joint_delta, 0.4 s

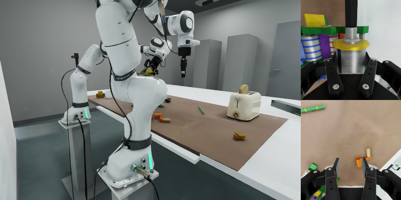R joints 14 -26 -2 -130 -1 104 70, 408 -313 272, 1 0 -100, -82 -57 -1, 48. L joints -23 33 -18 -62 -18 58 51, 407 47 268, -70 0 -71, -71 4 70, 57. Camera -346 -914 327, 62 75 -22, 77 -64 0

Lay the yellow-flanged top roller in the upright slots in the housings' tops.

R500500500500500500500499 L495492501465505517491460
